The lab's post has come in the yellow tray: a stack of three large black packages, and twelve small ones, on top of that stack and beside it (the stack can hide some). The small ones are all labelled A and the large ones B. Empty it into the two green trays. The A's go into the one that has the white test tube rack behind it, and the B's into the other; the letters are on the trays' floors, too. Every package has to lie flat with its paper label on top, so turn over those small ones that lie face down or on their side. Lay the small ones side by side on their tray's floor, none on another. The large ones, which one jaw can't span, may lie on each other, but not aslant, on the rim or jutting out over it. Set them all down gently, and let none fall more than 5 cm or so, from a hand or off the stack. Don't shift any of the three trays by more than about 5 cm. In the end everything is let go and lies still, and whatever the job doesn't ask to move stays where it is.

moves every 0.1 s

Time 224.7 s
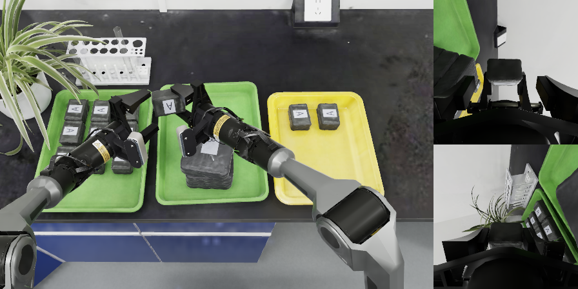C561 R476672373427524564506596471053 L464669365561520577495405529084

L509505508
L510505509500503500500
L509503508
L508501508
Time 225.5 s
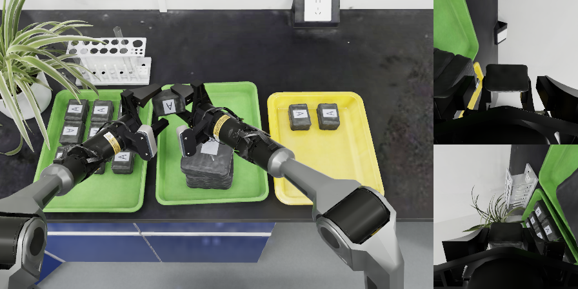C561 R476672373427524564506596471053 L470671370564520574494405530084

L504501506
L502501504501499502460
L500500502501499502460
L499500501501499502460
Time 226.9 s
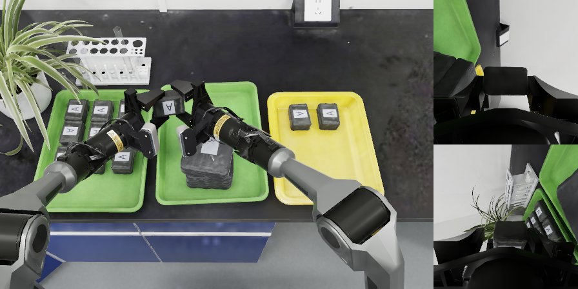C561 R476671373427524564506596471071 L470672371563522575497405531053

L501497499
R506501495 L495494493
R511499490 L489494487500499498490
R517498487 L478498484495496494490
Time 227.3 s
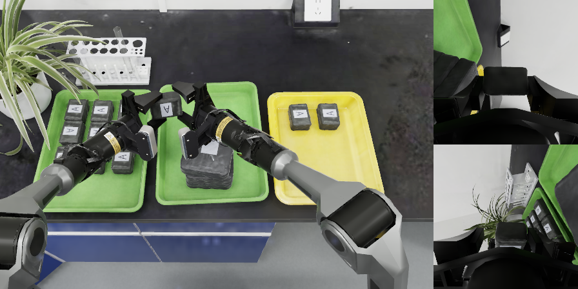C561 R478670371427524564506596471071 L468672369562523575497405531053

R521498487 L468504486489492491490
R529502501495506501500 L465508489486490489490
R535507514491511502500 L467510491485489488490
R532510519490512502500 L475510493488491490490
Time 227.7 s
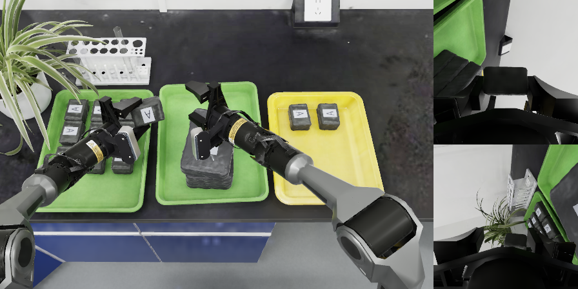C561 R486668371430523567502595469071 L457674366556527578484411542053

R534516523488514503500 L475511493488491490490
R536519525487515503500 L473512493487490490490
R532519521488513502500 L476511494489491491490
R534520522487514503500 L475513493488490490490
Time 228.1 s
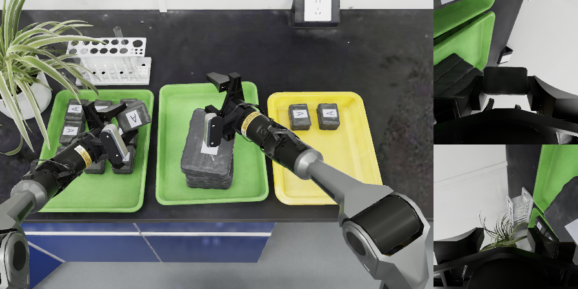C561 R496670377439528574493591460071 L449677364550532580472418550053

R536520523486515504500 L474514491487488490490
R530518519488513503500 L478512492489490491490
R532518520488513504490 L477513491489489490490
R535519521487514505490 L474514490488488489490
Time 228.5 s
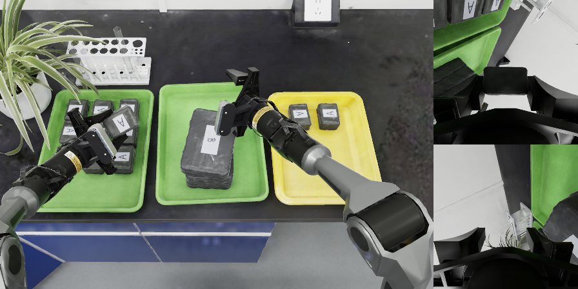C561 R506672383449533579481586452065 L441680362544536582459427554053

R529518518489512504495 L478513491489489491490
R533521518488513504500 L477514490489488490490
R535524518487515505500 L475516488488487489490
R529523515488512504500 L480514489490490491490
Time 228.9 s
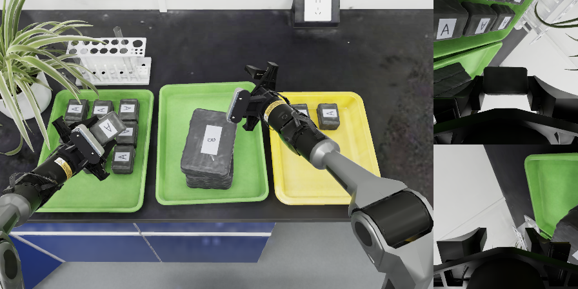C561 R517674388458538583468579448062 L433683359537541583445438555053

R532524515487513504500 L478515488489488490490
R536525515487514505500 L476516486489487489490
R529523512489511503500 L480514488491489491490
R532524511488513504500 L479516487490488490490
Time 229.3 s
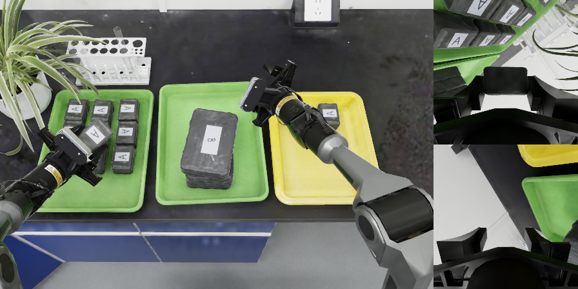C561 R527678392467544584455571445062 L427686355530545584432449553053

R536525511487514506500 L477517485489486489490
R528523509489511504500 L482515487491488491490
R532524508488513505500 L480516485490487490490
R535526508487514506500 L477518482489485489490
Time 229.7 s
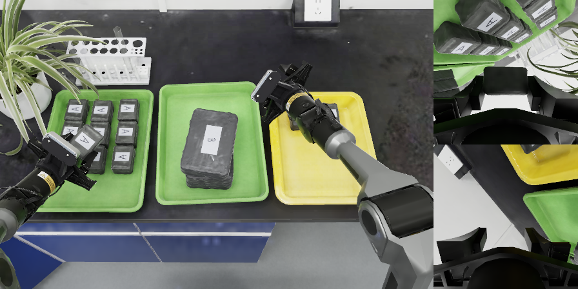C561 R535680394474549583444563446062 L421688352525549584422458547053

R541528507485517508500 L474520479488482486490
R545529506485518509500 L473522477488481486490
R544529504485519510500 L474522476488481486490
R543529502485518510500 L474522475488480486490
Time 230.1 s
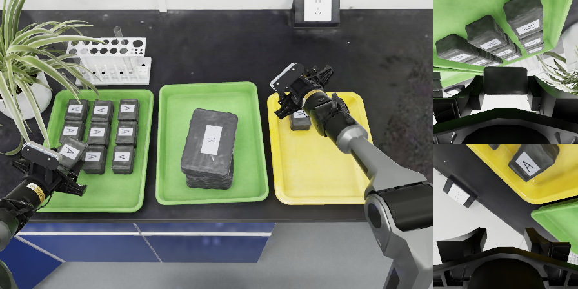C561 R550685396486558581425547453062 L412692345515555582408477532053

R542529500485518510500 L475522474489480486490
R541529499485518510500 L476524473489480486490
R540529496485518511500 L478526472490480486490
R539529495485518511500 L479528471490479486490
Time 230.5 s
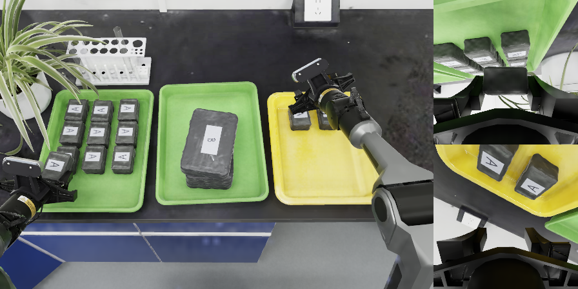C561 R562689396493565575411531465062 L404697337506561579401493512053

R538529493484517511500 L485531476491484490490
R537529491484517511500 L490533482493489493490
R534528489485517511500 L495536490495494496490
R530527489486515510500 L498537494495498498490
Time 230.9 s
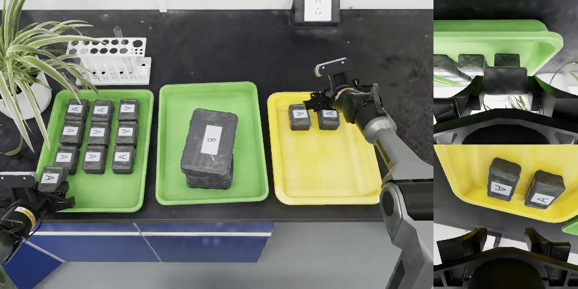C561 R573693394498573568403514481062 L401705333500564577400500500053

R523525490488512508500 L501530496497500499490
R519523490489510506500 L503524498
R516522490489508506500 L505520500
R514521490490507505500 L506518500498501498490
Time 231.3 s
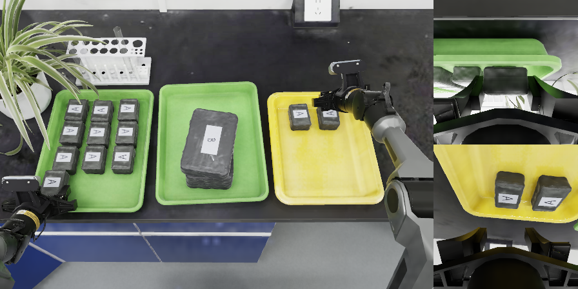C561 R579695393499577564400505493062 L400710333498565576400499498053

R513521490490506504500 L507517500498502498490
R511520490491505503500 L508516500498503498490
R509520491491504502500 L509514500498503498490
R507519492492502501500 L508512502499503499490
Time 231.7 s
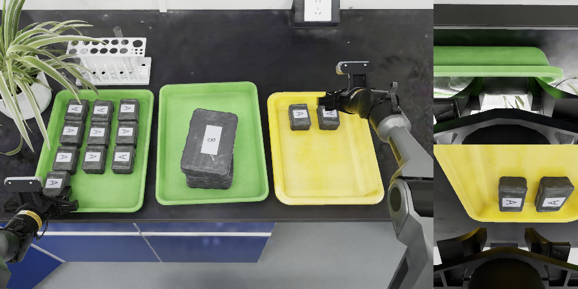C561 R581696392499578562400500498062 L400713334498565576400500498053

R505518493493501500500 L506511504500503499490
R503517493493500499500 L506510504500503499490
R503517493493500499500 L506508502500503499490
R503517493493500499500 L506506502499503499490
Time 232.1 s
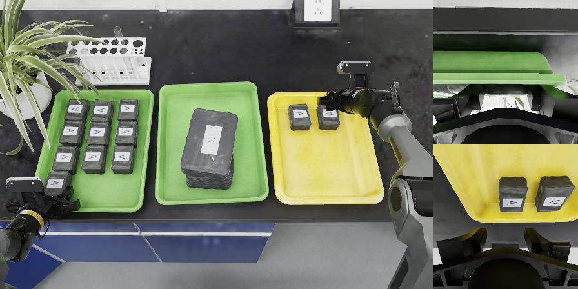C561 R582696392499579562400499499062 L400714334498565576400500498053

R502517493494499499500 L506505501499503500490
R502515494495499499500 L506505501499503499490
R502509496497499499500 L506505500499503499490
R501506497 L505504500
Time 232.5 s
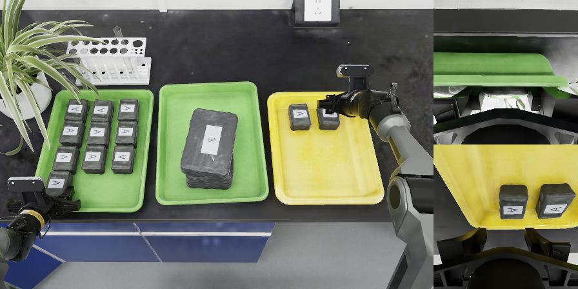C561 R582700391499581558400499500062 L400715334499565576400500498053

R501503498 L504502500
R500502499 L503501500
L502500500
hold
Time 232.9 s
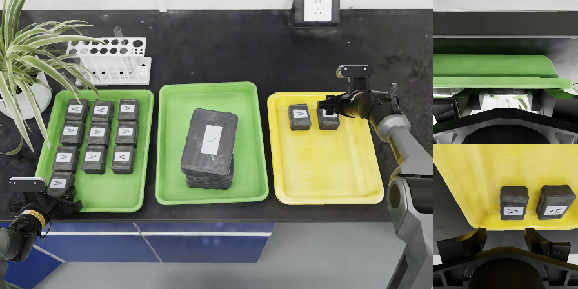C561 R582700390499582558400499499062 L401715334501566576400501500053

hold
hold
hold
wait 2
R490503494 L500500500500500500514
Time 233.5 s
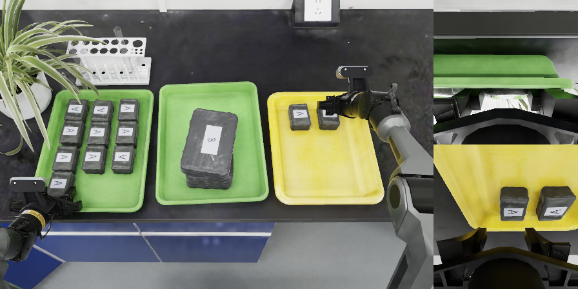C561 R582701390499582557400500499062 L401715334501566576400501501053

R481507489 L500500500500500500510
R481518491500500500500 L500499500500500500508
R484522497
R490523503
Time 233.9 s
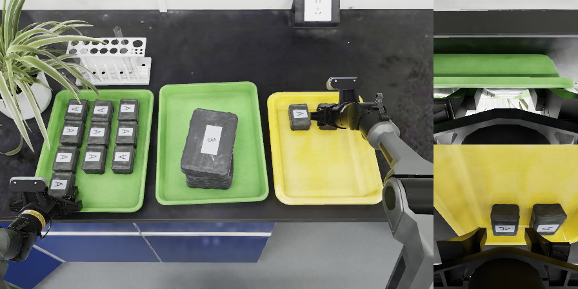C561 R578708386499583555400500499062 L401715335501565576400501501062

R496527504
R497526504
R496522504
R496511504
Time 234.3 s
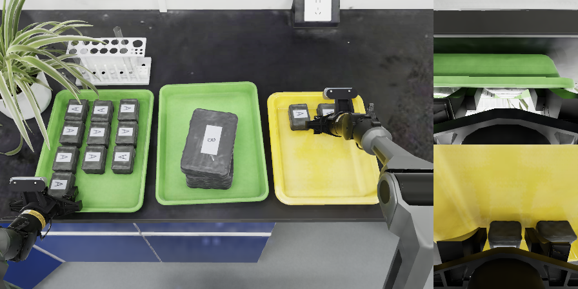C561 R578717386500583555400500499062 L401715335501565576400501501062

R496502504
R496495504502499500460
R496492505502499500460
R496483504502500501460 L500493499
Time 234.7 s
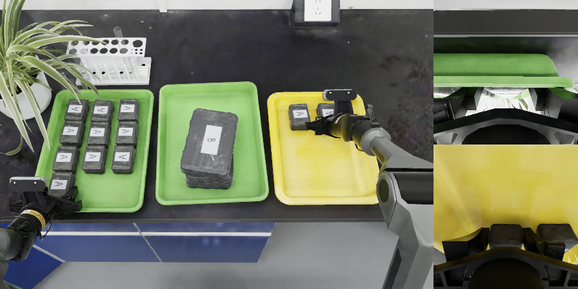C561 R578718386500583555400500499053 L401715335501565576400501501062

R496474504502500501460 L500485498
R491461502504496498460 L500481497
R487449502507493496490 L500481497
R487456504508493496490 L499488497
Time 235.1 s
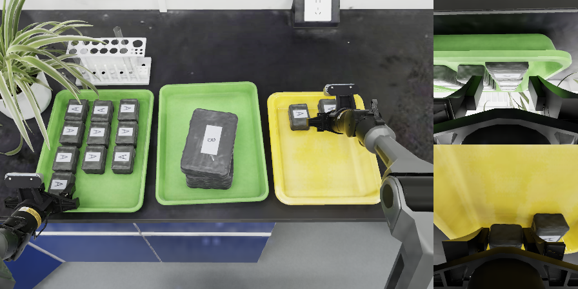C561 R577710385499583556400502496053 L402709334502565576400500502062

R481459501510489493490 L504487503500503503500
R475461498511485490490 L508483509502508506500
R470460496513482488490 L515482516504513509500
R467458498515481487490 L519483520505515511500
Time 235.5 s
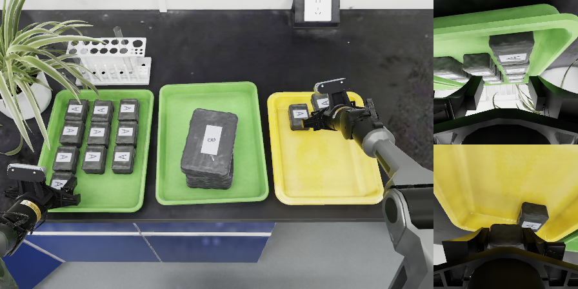C561 R571701383498579562403513481053 L405703338505562578401493512062

R466459498516480487490 L522485522506516512523
R465460497516480488490 L523485523507517513523
R464462497517480489490 L523485522508516513512
R463462497517480489490 L524485522509516513500
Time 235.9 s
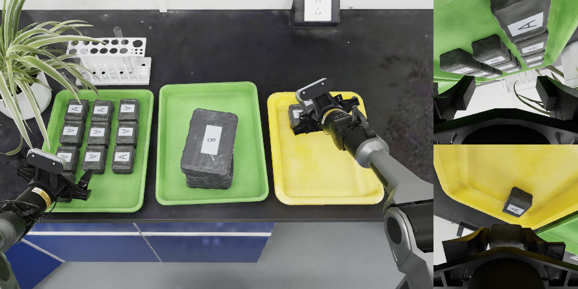C561 R562693381495572569410527465053 L412699344512559580407479530084

R461464498517479489490 L525485522509515512500
R459465498517479490490 L526485522510515511500
R457466497517479491490 L528485521510515511500
R456467497517479491490 L529486520510515511500
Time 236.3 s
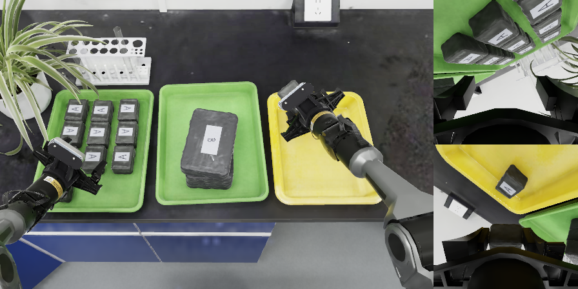C561 R551685379487563576424543451053 L422694350520553582419462544084

R455468497517479491490 L530485519510514511500
R453468496517478492490 L530485518511514510500
R452470496517478492490 L531484517511514510500
R451471495517478493490 L532483516512513510500
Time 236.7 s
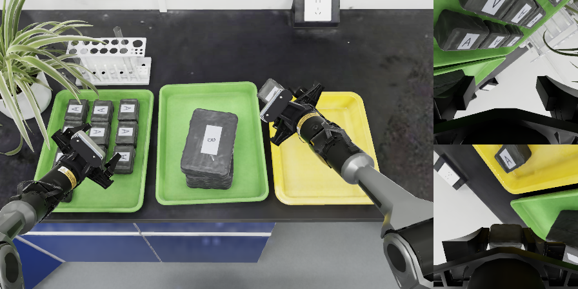C561 R538679377475554580445560442053 L434689356530547583437445554084

R450473495517478493490 L533483515512513510500
R449474495517478494490 L534482514512513509500
R448476495517478494490 L534482513513513509500
R448477495517478495490 L535481512513513508500
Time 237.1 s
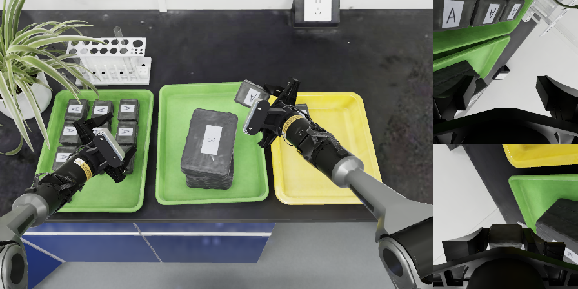C561 R524674375461546580466573441053 L446684359539541583454431556084

R447480496517478495490 L536481510514512508500
R446483496516478495490 L537480509514512508500
R446486496516478495490 L537479508514511507500
R446488495516478495490 L537478507515511507500
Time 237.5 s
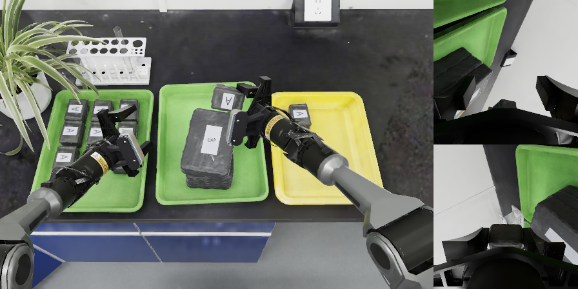C561 R510673374447540575487584447053 L458680361548535581472419551084

R449489494515479496490 L534479505514510506500
R455490494513481498490 L530481504513509505500
R461490494511484499490 L525483503511507503500
R472488495508489502490 L515487503507504500500
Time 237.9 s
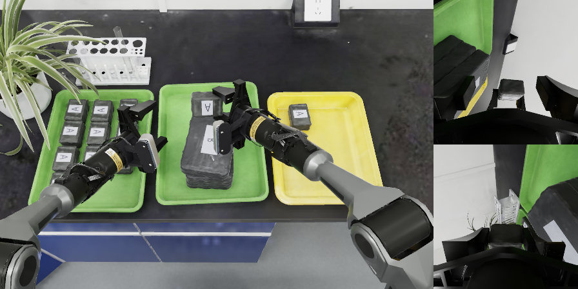C561 R499675373437537568504589455053 L468676361555530578485411544084

R476489496506491502490 L512487503506503499500
R478488496506492503490 L511488503506502499500
R479488496505492503490 L512488503506502499500
R480488496505492503490 L511488503506502499500
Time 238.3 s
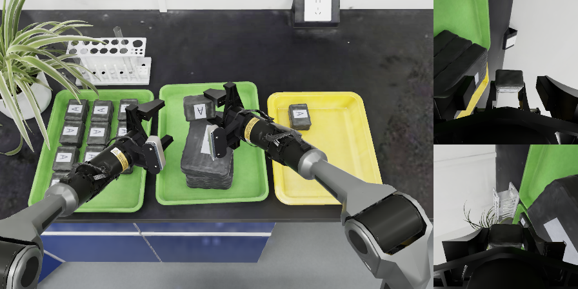C561 R494676372433536565510591460053 L472674361557528577490409540084

R481488496504493503490 L509488503505501498500
R481488496504494504490 L508488503505501498500
R481488496503494504490 L508488503505501498500
R482487496504494504490 L508488503505501498500
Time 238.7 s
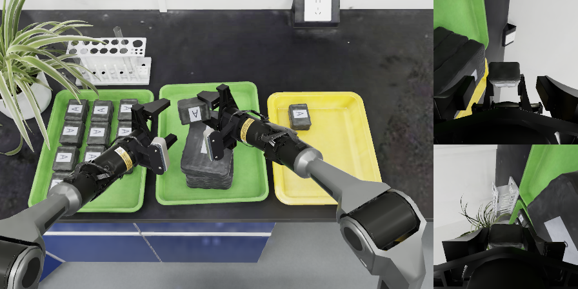C561 R491677371430535562514592463053 L475673361559527576493408537084

R486486497503496505490 L505489503504501497500
R489485498502497506490 L503491503503500496500
R490485498501498506490 L501491504502499496500
R491485499501499506490 L500492504502499496500
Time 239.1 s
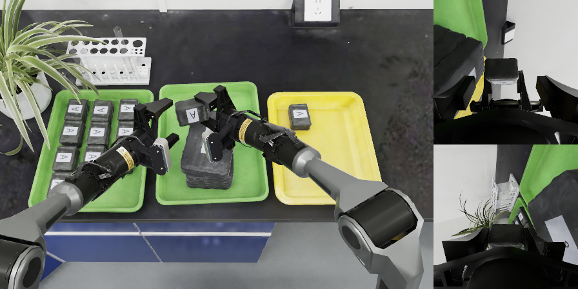C561 R490677371429535561515592465053 L476673361560526576494407536084

R492484499501499506490 L500492503502499496500
R492485499501499506490 L500492503502499496500
R493487499501499505490 L500493503502499497500
R495491499500500504490 L500495502
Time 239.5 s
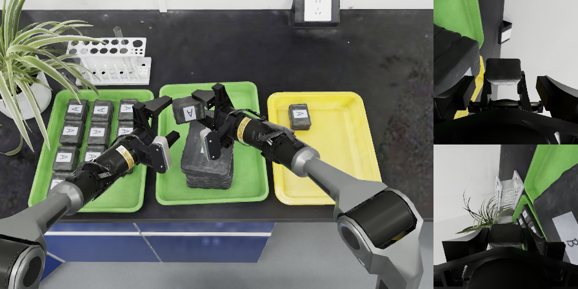C561 R488674371427532560512593466053 L476671361560523577491407535084

R498495500 L500498501
R500497500
hold
hold
L504503504
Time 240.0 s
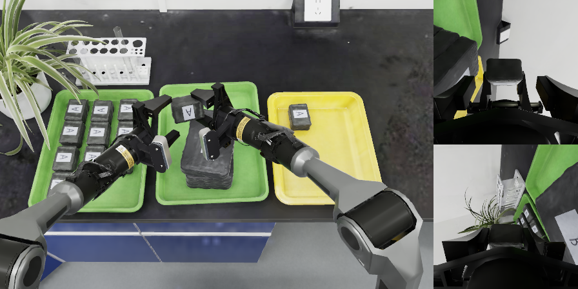C561 R488674371427531560511593466053 L476671362560522577490407534084

L507506508
L506505508
L506503508
L506501507
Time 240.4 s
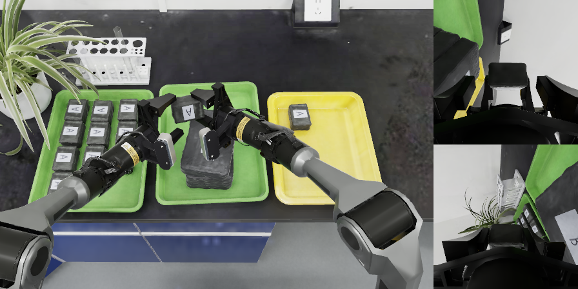C561 R488674371427531560511593465053 L478673364560523577491407535084

L506500507
L505501507
L504501506
L504501506
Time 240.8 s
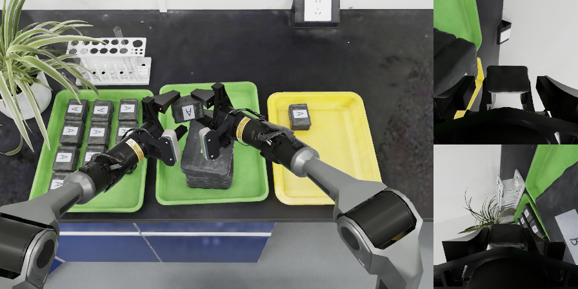C561 R488674371427531560511593465053 L480673367560522577490407534084

L504501506
L502500504500500500460
L500500501500500501460
L499500500500500501460
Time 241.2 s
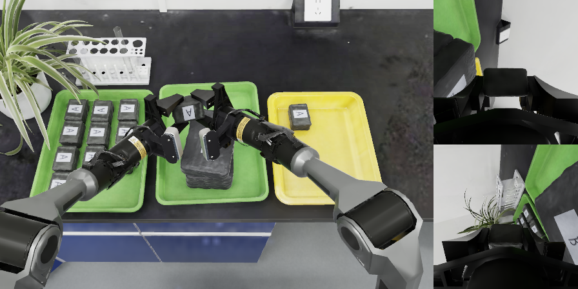C561 R488674371427531560511593465053 L481673368560521577490407534053

L499500499500500501460
L499500499500500501460
L499500499500500501460
hold
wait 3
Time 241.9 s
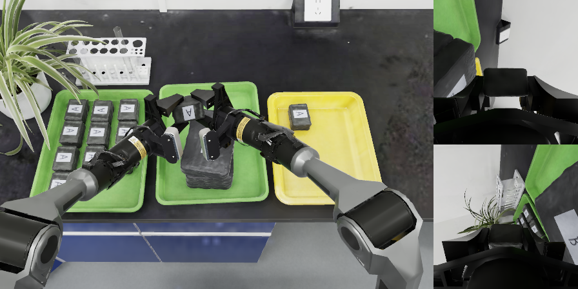C561 R488674371427531560511593465053 L481673368560521577490407534053

R500499500500500500520
R500500500500500500520
R500499500500500500516
R501503500
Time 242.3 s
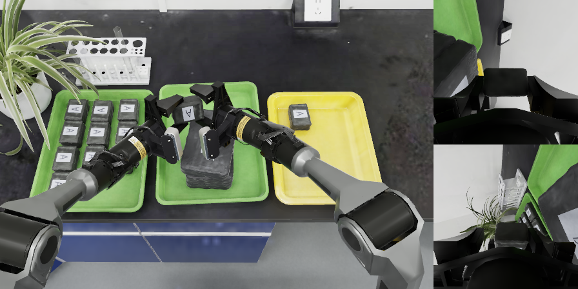C561 R488673371426530560510593466071 L481674368560523577491407535053

R507502495 L495497493500500499490
R514500490 L489496487499500499490
R524499490498502499500 L479501485494496495490
R531499494497505500500 L470506487488492491490
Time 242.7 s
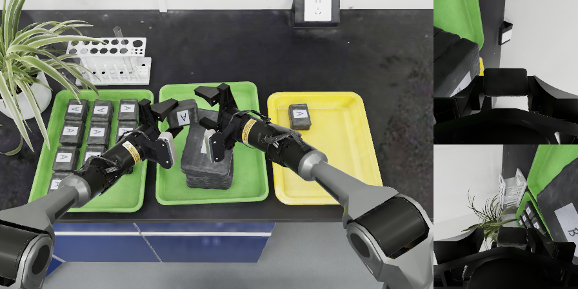C561 R492670368426529561509593465071 L477674364559524577489408537053

R536502508494511501500 L467510490485489489490
R536509519491515503500 L467511492484487488490
R528513519491513502500 L477509495488491491490
R530517523489516502500 L477510495488490490490
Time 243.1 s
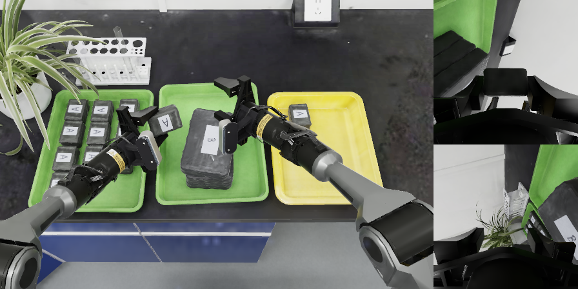C561 R501668372433529568499592460071 L467676361552530580475416548053

R533519526488518503500 L475512494487489489490
R526517521490514502500 L480510496490491491490
R529518523489515503510 L479512495489490491490
R532521525488517504510 L476513494488488490490
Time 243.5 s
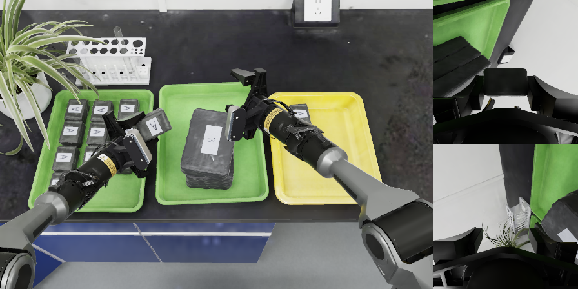C561 R509668379443532576487587453078 L460679359546535582462425553053

R525521520490513502505 L481511495490491492490
R528524520489514503500 L479513494489489491490
R531525521488516504500 L477514492488488489490
R537526523486518505500 L472517489486485487490
